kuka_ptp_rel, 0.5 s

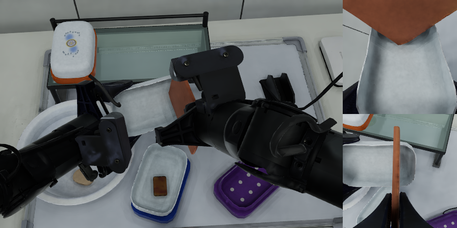R joints 57 86 -71 -30 47 53, 293 -33 252, 61 25 -75, 30 -95 -8, 6. L joints -28 87 -37 29 -25 40, 340 64 192, 68 -61 -39, -58 -13 -81, 77. Camera 2 7 729, 52 -2 -85, -5 -100 -1

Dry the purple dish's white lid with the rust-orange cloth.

R: PTP_REL {A1 0.07, A2 -0.04, A3 0.14, A4 -0.13, A5 0.04, A6 0.18}
R: GRIP(0.0)
L: PTP_REL {A1 0.00, A2 0.00, A3 0.00, A4 0.14, A5 0.00, A6 0.00}
L: GRIP(65.7)
